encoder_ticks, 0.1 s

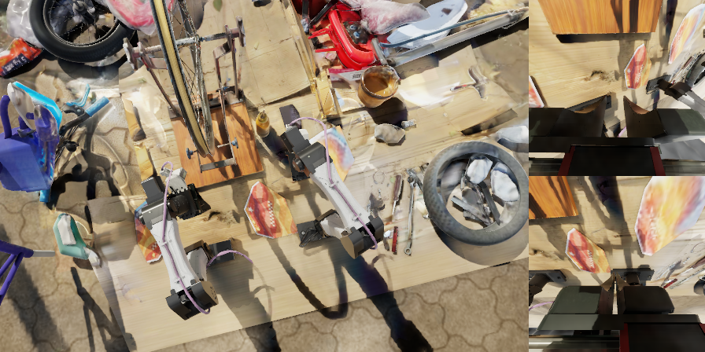R joints 19 75 71 -78 2 21, 188 -159 176, 14 0 -99, -3 -100 -1, 1. L joints 12 62 53 -73 31 6, 159 179 158, 23 -48 -85, 2 -87 49, 34. Camera 18 7 1258, 18 -5 -98, -22 -97 0
2262,2904,2857,1158,2074,2284,1,2187,2754,2655,1216,2399,2114,34

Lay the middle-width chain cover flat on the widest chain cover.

2320,2896,2803,1181,2080,2365,1,2184,2724,2566,1249,2471,2096,33
